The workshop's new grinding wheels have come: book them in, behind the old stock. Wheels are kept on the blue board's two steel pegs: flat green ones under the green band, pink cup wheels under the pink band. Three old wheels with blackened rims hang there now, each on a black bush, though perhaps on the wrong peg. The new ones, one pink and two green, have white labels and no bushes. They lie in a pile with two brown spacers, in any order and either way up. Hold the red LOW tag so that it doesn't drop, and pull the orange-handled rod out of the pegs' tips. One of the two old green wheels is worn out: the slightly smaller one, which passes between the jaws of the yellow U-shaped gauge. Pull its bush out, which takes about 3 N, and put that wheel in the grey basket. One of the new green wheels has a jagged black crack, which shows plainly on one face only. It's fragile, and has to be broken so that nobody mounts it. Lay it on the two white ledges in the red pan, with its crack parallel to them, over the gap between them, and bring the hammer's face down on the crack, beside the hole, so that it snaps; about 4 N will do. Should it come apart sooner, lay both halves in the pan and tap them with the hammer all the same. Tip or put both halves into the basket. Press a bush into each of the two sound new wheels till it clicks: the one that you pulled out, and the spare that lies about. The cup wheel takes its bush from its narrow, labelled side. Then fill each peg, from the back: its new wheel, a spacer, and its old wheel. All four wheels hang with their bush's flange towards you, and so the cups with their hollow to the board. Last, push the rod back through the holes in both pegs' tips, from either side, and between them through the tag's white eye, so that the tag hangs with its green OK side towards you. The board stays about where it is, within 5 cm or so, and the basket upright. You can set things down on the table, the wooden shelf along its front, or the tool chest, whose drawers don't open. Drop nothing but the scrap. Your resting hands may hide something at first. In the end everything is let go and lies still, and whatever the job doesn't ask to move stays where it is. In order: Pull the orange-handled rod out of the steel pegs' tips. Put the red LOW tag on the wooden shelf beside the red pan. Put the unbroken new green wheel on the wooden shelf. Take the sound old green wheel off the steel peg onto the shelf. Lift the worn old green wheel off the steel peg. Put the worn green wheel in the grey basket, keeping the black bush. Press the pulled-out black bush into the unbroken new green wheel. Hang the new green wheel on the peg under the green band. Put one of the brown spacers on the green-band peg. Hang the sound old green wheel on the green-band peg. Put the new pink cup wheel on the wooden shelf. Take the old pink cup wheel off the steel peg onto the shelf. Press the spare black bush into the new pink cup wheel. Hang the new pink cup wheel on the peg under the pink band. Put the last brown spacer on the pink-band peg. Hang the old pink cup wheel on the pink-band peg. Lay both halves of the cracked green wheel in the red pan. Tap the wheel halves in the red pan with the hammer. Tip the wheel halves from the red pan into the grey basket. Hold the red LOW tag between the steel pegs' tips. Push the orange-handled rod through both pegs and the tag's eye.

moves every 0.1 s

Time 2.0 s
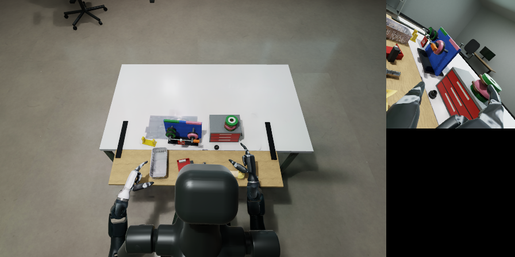C558 R554774382425509566547437561091e576802278 L445774353591524534478460589093e417795253

R494501503497499498491 L502501503502500503500
R489501505495499496491 L504501506505501506500
R478500509492497492488 L507501510509502511494
R471499513490496489491 L509501514511502514494
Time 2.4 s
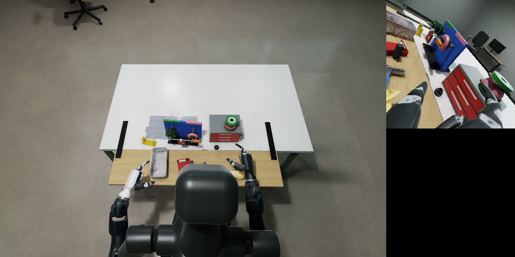C558 R548777385426522563541441569078e575802281 L447776355588533535485451586091e417795256

R467496515489495488488 L510500515512502514500
R467494516490495489491 L510500516513503514500
R467493516490495489488 L510500516513503515500
R466493517490495488492 L510500516512502515500
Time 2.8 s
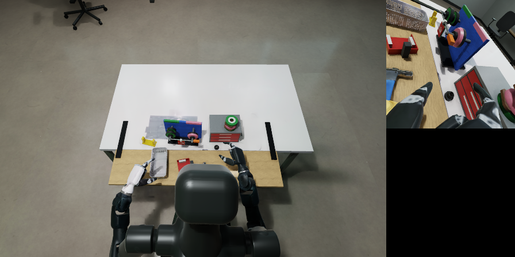C558 R536779391428546552528451582060e574799292 L450778360580546538500436577090e416796263

R465491518490495488488e476489541 L510499516513503514494e486495519
R465491518490495489491e453489539 L511499515513503514494e469485517
R462489519489495492488 L512503514511504516500
R456491517488494493491 L511503513511504516500
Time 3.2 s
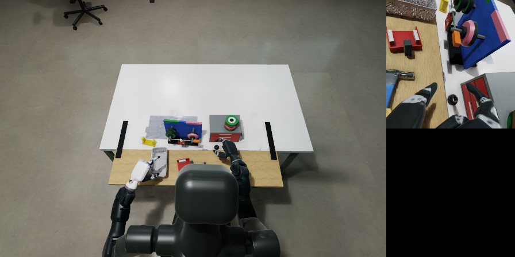C558 R526781398437568538515463592042e562795306 L454780366571554546516425564084e410793270

R456490517489494492489 L511502514511504516500e476484521
R458490518489495491492e452472535 L511502514512504516500
R465490514492496494500e461475527 L511501515512503516495
R469489510494495497500 L511501515511503515495
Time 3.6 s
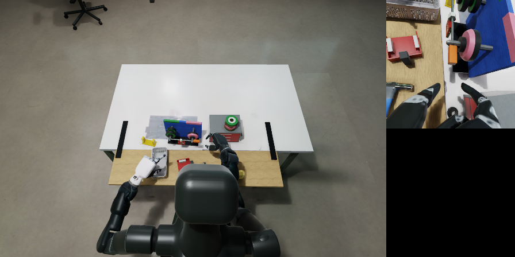C558 R514781404444579524508476597031e548787318 L458782371559561553536422551080e404789277

R481493505497497498500 L512499514512503515500e488489523
R492496503e481493502 L511500515512503515500e486486523
R498498501e480497497 L511501515512504516500
R496499498 L511501515512504516500
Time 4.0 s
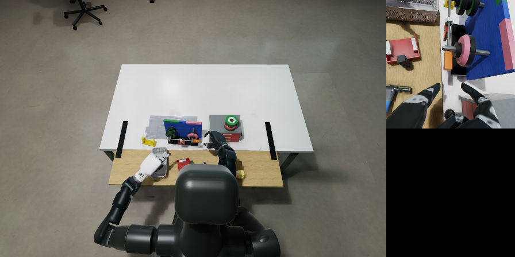C558 R513779405445580523507477597031e543784320 L462785376547564562555425536078e401785285

R493500497 L511499515512503515494
R496500499 L512499514512503514494e489484524
Re487498497 L512499515512503514500e486481525
Re486497497 L510502514511504517500
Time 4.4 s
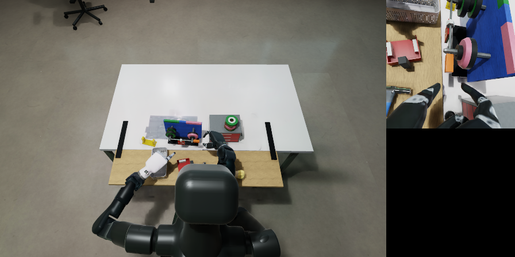C558 R512779405445580522506477597031e540784320 L466786382535561571571433523072e399781293

R497500499 L511501515511503516500
R498501499 L511500515512503515500
L512499515512503515495e494483525
L512500515512503515495e493481526
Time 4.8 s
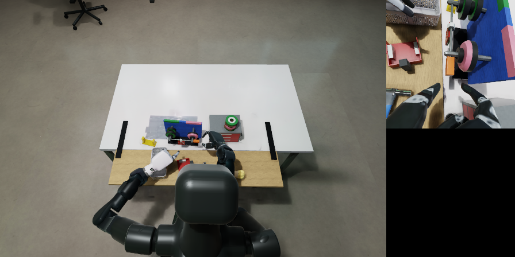C558 R511779405444580522506478597031e539783319 L470788387524556579584448511068e399778301

L512501514512504517500
L511501515511503516500
Re493498499 L511500515511503515500
Re493498499 L511500515511503515500
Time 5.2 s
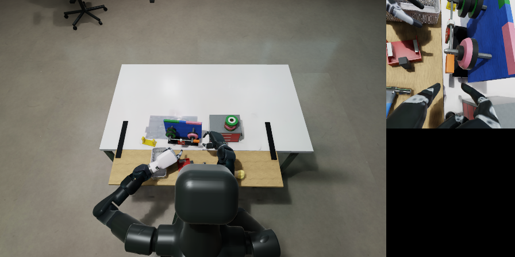C558 R512780405445580522506478597031e538783319 L473790392515546587595468500067e399774308

L512501515511503515494e504490522
L512500514511503514494e504490521
L509499510507502509500
L507499508505501507500
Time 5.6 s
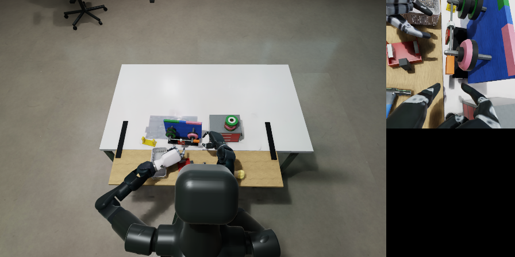C558 R511779405444580522506478597031e537783319 L476791396510537592599484495061e401772314

L507500508506502508500
L507500507506502507500
L506499507505501507500
L505499505503501504500
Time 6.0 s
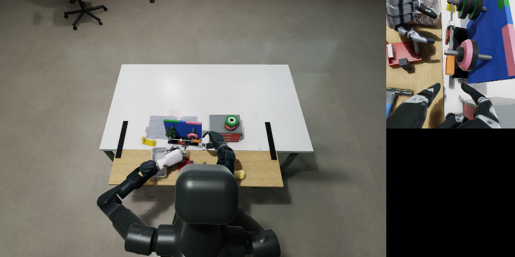C558 R511779405444580522506478597031e537783319 L478792398508531595600494493061e402772316

L505499505503502504500
L505500506505502506500
L505500505504501505500
L504498503e500494506
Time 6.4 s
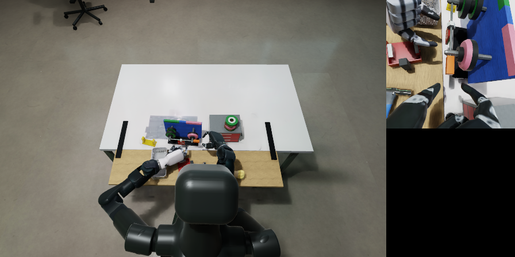C558 R511779405444580522506478597031e537783319 L479792400507527596600501492061e403771318

L502498501e498494505
L501498501
L500498501
L499498501
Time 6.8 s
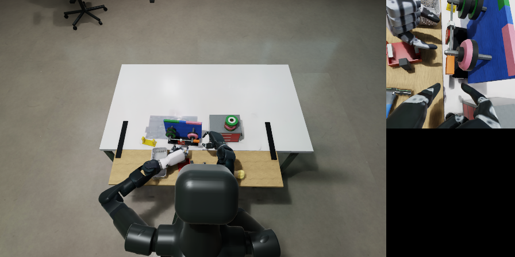C558 R511779405444580522506478597031e537783319 L481792400508526596600501491061e404770319

hold
hold
hold
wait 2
R498502500 L500500503
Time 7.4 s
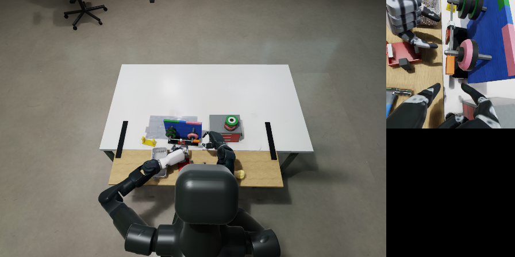C558 R511779405444580522506478597031e536783319 L480792400508526596600501492061e403770320

R496503500 L500500506
R492505501 L501500509500501500491
R490506502 L501500510500501500491
R490506501 L501499510
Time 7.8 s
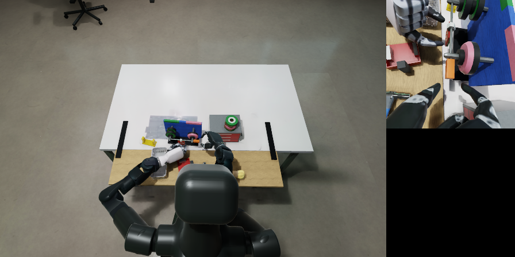C558 R509781406444580521506478597031e535783318 L479792404507526596600502492051e404769321

R491505500 L503499508
R493505500 L503499507
R493505501 L503500507
R494504501 L503500506
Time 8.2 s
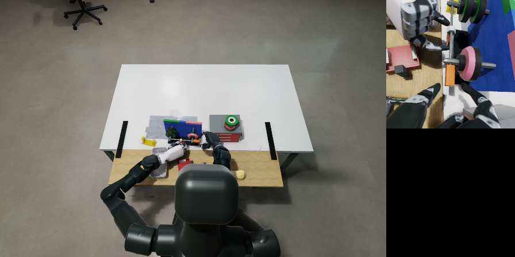C558 R506782406444580522506478597031e534782318 L479792407507526596600502492051e406769323

R495503500 L503499504
R495502501 L503500504
R497502501501500500473 L503500502500500499460
R499501500500500500473 L503500501500500499460
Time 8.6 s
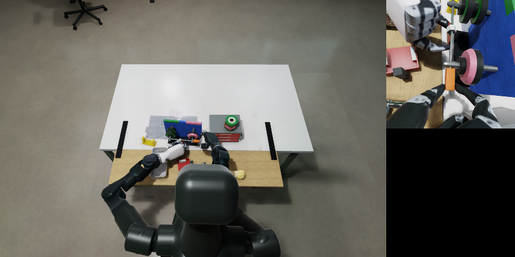C558 R504783406444580522506478597013e533782318 L479792408507526596600502492039e407769324

R500500500500500500492 L503500499499500499468
R500500500500500500492 L502500499499500499468
R500500500500500500492 L502500500500501500468
hold
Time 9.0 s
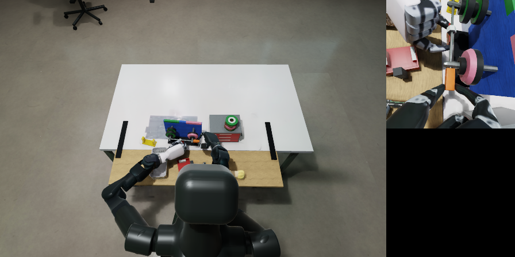C558 R504783406444580522505478597013e533782318 L480792408508527596600501492039e407769324

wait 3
R502500500
R505500500
R510500499
R514501498
R522501497
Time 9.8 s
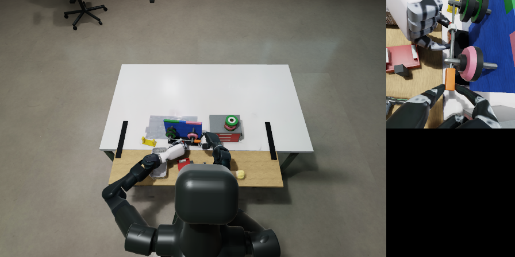C558 R507783406444580521505478597013e535783318 L480792408508527596600501491039e407769324

R528502497
R536502497
R541502498
R543502498
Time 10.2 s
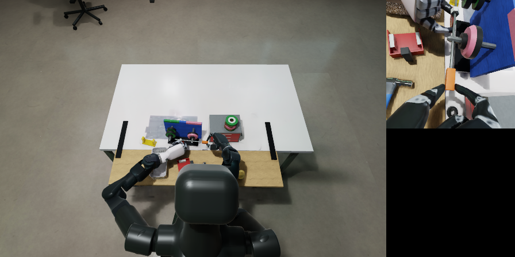C558 R518783404443580520504478598013e542785318 L480792408508527596600501491039e407769324

R544502498
R531501499
R529502499
R529501499
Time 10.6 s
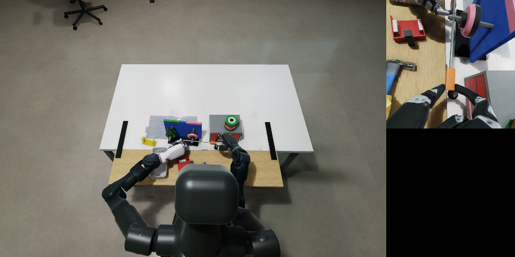C558 R530783403443580520504478597013e549787318 L480792408508527596600501491039e407769324

R528501498
R526501499
R521501499
R518501499e518503498
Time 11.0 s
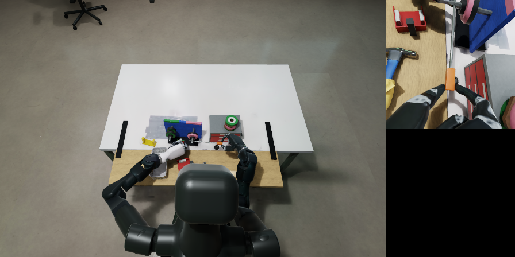C558 R538783402443580521504478597013e555787318 L480792408508527596600501491039e407769324

R515501499e516503498
R514501499
R510501499
R509501499
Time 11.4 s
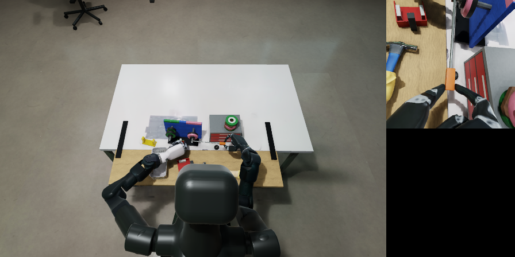C558 R541783402444580521504478597013e559788318 L480792408508527596600501491039e407769324

R509501499
R510501499
R508501499
R504500499
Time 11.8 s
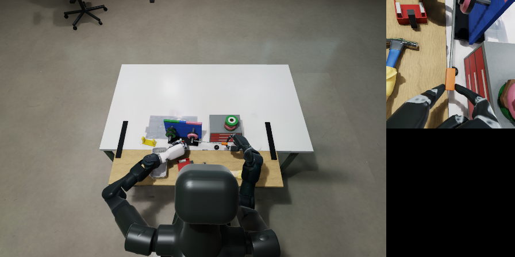C558 R544783402444580521505478597013e561788318 L480792408508527596600501491039e407769324

hold
hold
hold
R510506501499499501492 L499500488
R520512502497499500492 L498500477
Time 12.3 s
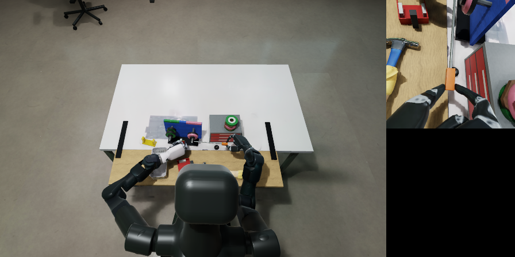C558 R545784402443580519503479598013e563788318 L481791406509526596600500491039e406769324

R533518503495500499492 L499501473
R537519504495499499492 L495504477
R539520504495499499492e542494500 L496503479
R527513503496500499492e535495498 L497503486
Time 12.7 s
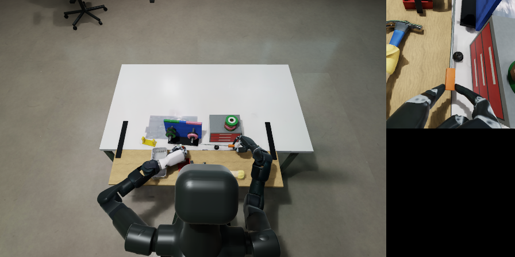C558 R556791402442580512500485599013e573786318 L480791398509527596600500491039e402770319

R532515503496500497492 L497503493
R535516504496499498492 L498502498
R538519505495499498492 L498502499
R528511504497500498492e527490501 L498502499
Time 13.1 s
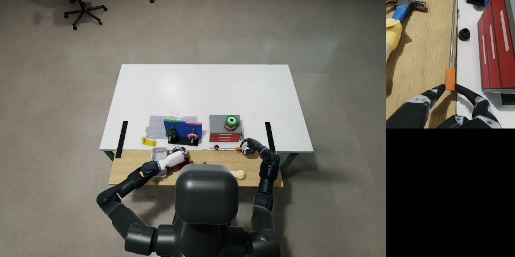C558 R567799402443582505498492600013e583783318 L480791397509527596600500491039e402770318

R526508505497500499492e527487502 L498502499
R528510504497499498492
R530512504496500498492
R525509505
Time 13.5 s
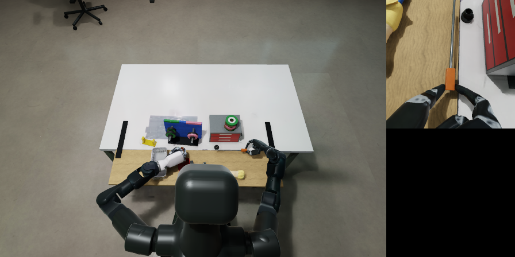C558 R576804403444583500497498600013e591779319 L480792397509527596600500491039e401770318

R518505505499500500492
R514503504499499500492e516487504
R511502504e516488503
R513502503499500498492
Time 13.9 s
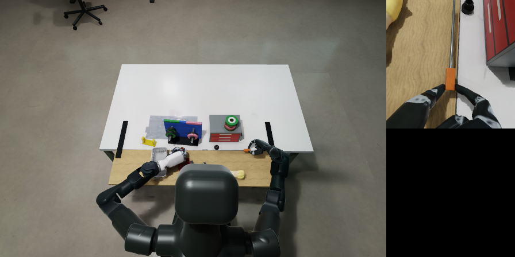C558 R580806403443582498495499600013e596776320 L480792397509527596600500491039e401770318

R512501503
R509500503
R507500503500500500492
R506501503
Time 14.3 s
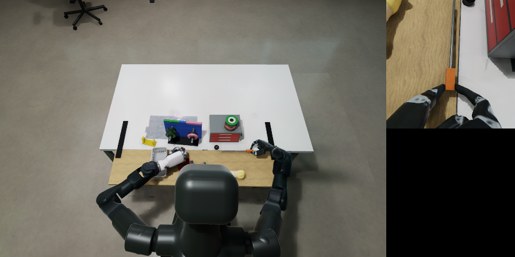C558 R583808403444583497495501600013e597774321 L479792397509527596600500491039e401770318

R504499503e507492503
R502497503e506494501
R503499502
R502498502
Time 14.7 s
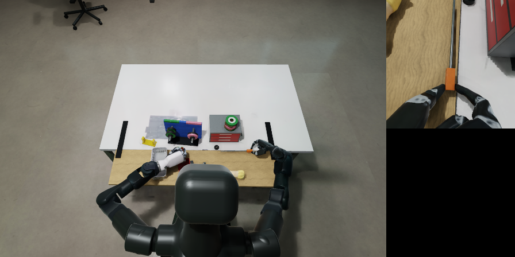C558 R584808403444583496494500600013e599772321 L479792397509527596600500491039e401770318

R501498502
R501499502
hold
hold
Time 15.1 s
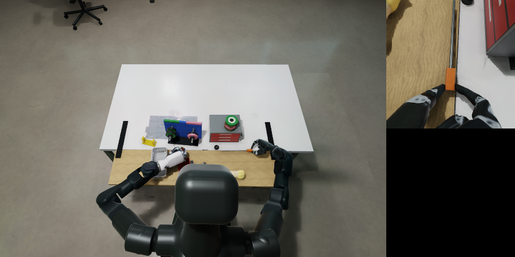C558 R584808404444583497495500600013e599772321 L479792397509527596600500491039e401770318

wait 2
R499504500
R499507501
R499509500
R499508500
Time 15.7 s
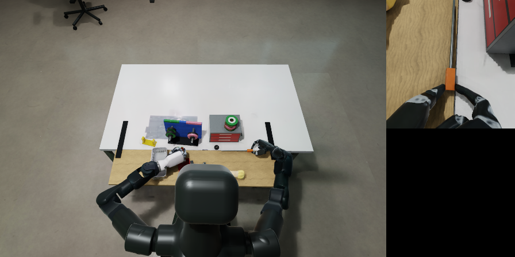C558 R585809404444583498496500600013e599772321 L479792397509527596600500491039e401770318

R499508500
R499509500
R499506500e504496501
R499503500500499500521e505496500
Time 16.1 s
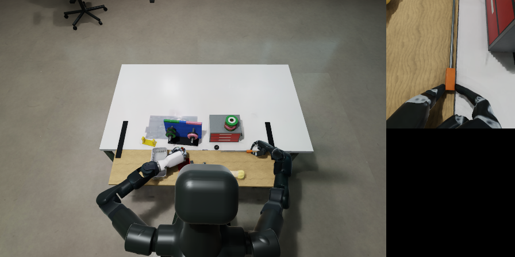C558 R584812405443582497495500600013e599771322 L479792397509527596600500491039e401770318

R501502499499499499521
R502500500499500499513
R501500499500500500505
hold
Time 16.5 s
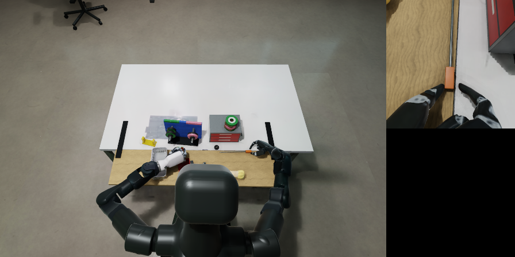C558 R584812405444583497494500600022e600771322 L479792397509527596600500491039e401770318

R500502499
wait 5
R500496500 L504498499498500497490
R500491500 L507496497495501494490
R498483499499500501506 L513494495491502490490
R498477498499500502506 L517491494489503487490
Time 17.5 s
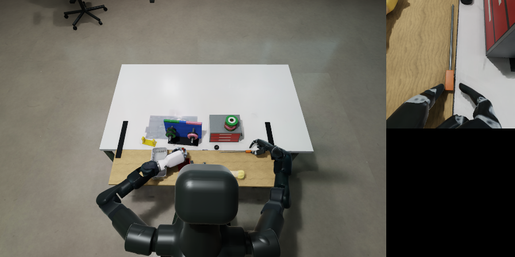C558 R583808405443582496494501600024e600771322 L481791396512535593599491490039e402770318

R493475496497499505509 L519489494489504485490
R489476493494499508508 L521489494489504485490
R483478491491498512510 L520490495488503485490
R479480489490498514508e504494503 L520489495488503485490
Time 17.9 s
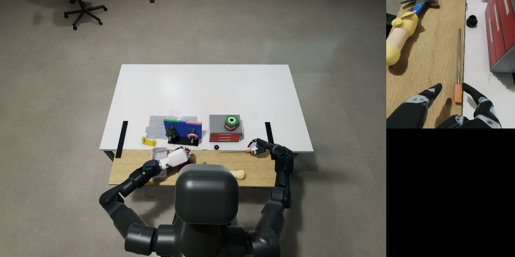C558 R578799401432572487492510599032e601770322 L489788392525547584595469490039e404772319

R477479490490498515510e504494503 L520489495489504485490e506498509
R480482488489497513508 L520489495489504485490e506497509
R480481488490497514510 L519490496489503486490
R477481488490497515508 L519490496489503486490
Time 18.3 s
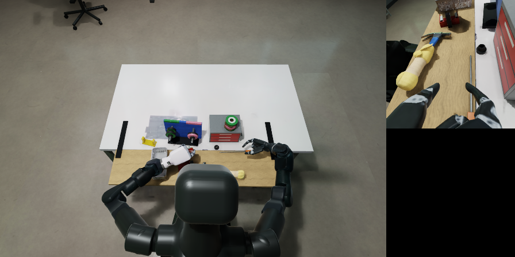C558 R571792397420556477487520597040e601768323 L495785390537554576587451492039e406772321

R476481488489497515510e502497501 L520490494488504485490
R474481488489497515508e503497500 L520490495488504485490
R478484488489497512510 L520490495488503485490e509502507
R478483488490497514508 L520490494488503485490e509502507
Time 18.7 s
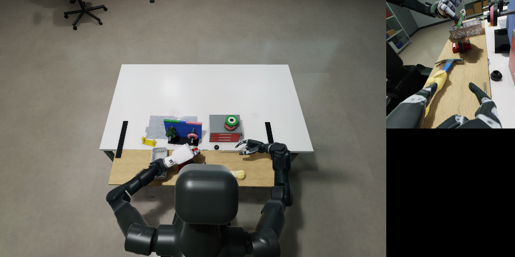C558 R561783392411530467477531592050e601768323 L503780387553558562573432501039e411775322

R477482487489497515510 L520491494489504486490
R475483487489497515508e500504497 L520490494489504485490
R473483486489497515510e520490494 L520491494488504485490
R478488486489498513508 L520491494488503485490
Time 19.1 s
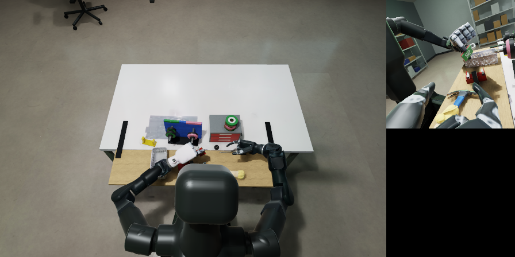C558 R548773387409500459462535586059e602768323 L510777384567555549559420510039e416778323

R486493485488498509510 L520492494488503485490e513506504
R487489488489498510508 L520492493487504485490e513505504
R484488488490497510507 L519493493488504486490
R482487489491497511505 L521490493489503485490
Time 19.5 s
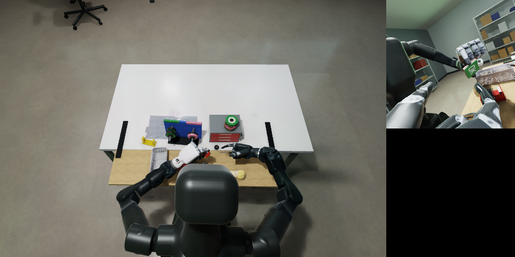C558 R542768383412477459453541579065e608764321 L517773381579548537543413523039e421781323

R485491491493498507500 L521490493488503484490
R489494494495499505500e504495501 L520492493487504484490e518509500
R495497496 L520492493487504485490e518508501
L519493494489503487490
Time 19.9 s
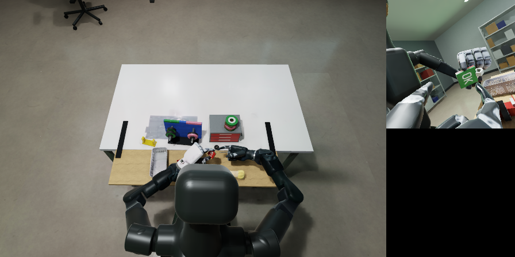C558 R538766380414468459449542575066e609763321 L524770378590537525526411537039e428785323

L513494496493502491490
Re505488505 L510496496494502492490
Re506485506 L509496497493501492490
L509496498494501493490
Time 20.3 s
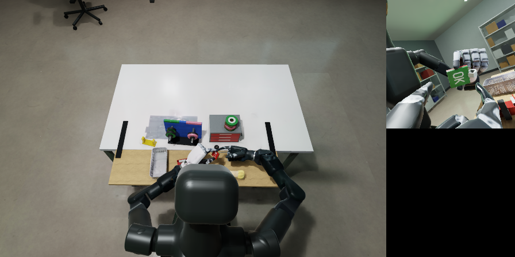C558 R538766380414468459449543575066e611760322 L529768376593529520518412544039e433787322

R502498502 L509497497494502494490e507500503
L506497498496501495490e504498504
Re504486506 L507498498497501496490
Re505483506 L507496499496501495490
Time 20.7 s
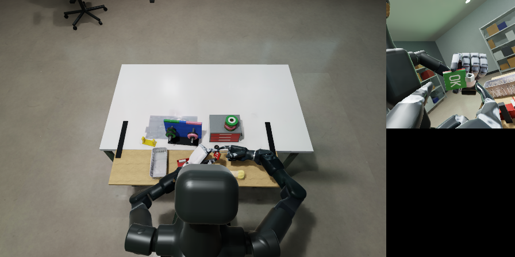C558 R538766380415468459448542574066e611758322 L530767375596524517513414549039e435788322

L507496499496501495490
R501497502 L505497499497501496490
R500500501 L502498500
hold
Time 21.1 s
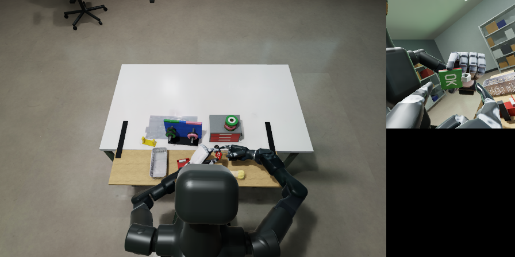C558 R538766380414469459449542575066e612756323 L532766375596522515511415551039e436788322

hold
hold
hold
hold
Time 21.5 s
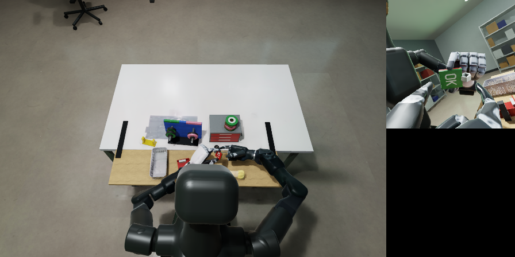C558 R538766380414469459449542575066e612755323 L532766375596521515511415552039e437788322

hold
R497499499
R495498498501501502500
R492497496501502503500
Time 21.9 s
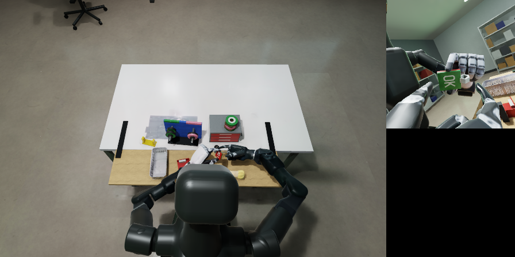C558 R538766381414469460450541576066e612755323 L532766375597521515510415552039e437788322

R490497495500502503500e503498499
R492500494e503495500
R494501494500499500500
R494496496
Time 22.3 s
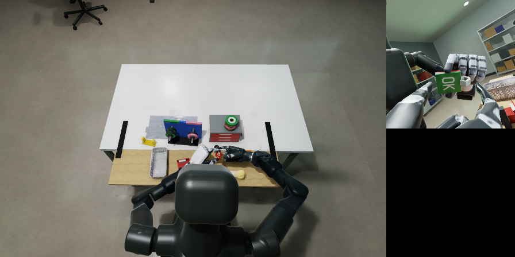C558 R534765379414466462450540577066e613755323 L532766375597521515510415552039e437788322

R493496496500500501500
R494497497
R496498497e502493502
R496498497e502492503
